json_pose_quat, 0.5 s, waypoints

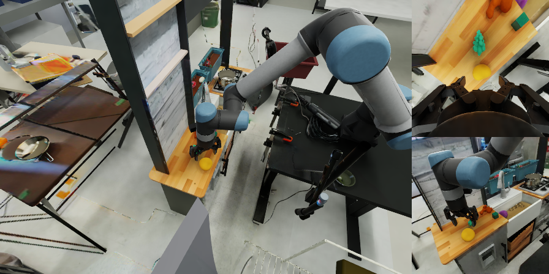R 600 360 97, 0 0 -100, -67 -75 0, 85. Camera 382 838 884, 26 -57 -78, -91 -42 0
{"arm": {"position": [0.600, 0.360, 0.097], "rotation": [0.001, 0.934, -0.357, 0.001], "gripper": 0.085}}

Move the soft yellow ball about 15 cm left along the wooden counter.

{"arm": {"position": [0.600, 0.360, 0.103], "rotation": [0.000, 0.934, -0.357, 0.001]}}
